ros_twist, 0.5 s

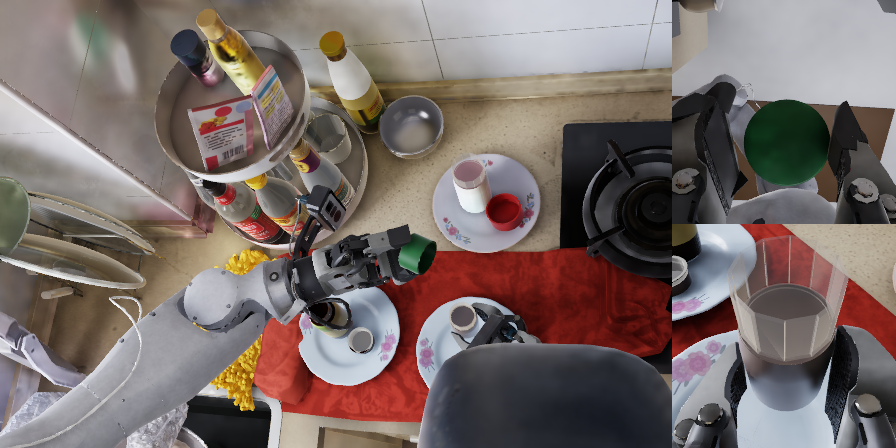R 323 114 79, 54 81 -23, 83 -56 0, 44. L 368 159 328, 35 -94 3, 11 7 99, 44. Camera 117 -10 1131, 31 30 -90, 10 -96 -28

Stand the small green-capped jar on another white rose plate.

right_twist: {linear: {x: -0.003, y: 0.002, z: -0.005}, angular: {x: 0.00, y: 0.00, z: 0.00}}
right_gripper: {position: 0.000}
left_twist: {linear: {x: -0.001, y: 0.009, z: 0.009}, angular: {x: -0.13, y: 0.15, z: 0.09}}
left_gripper: {position: 0.000}
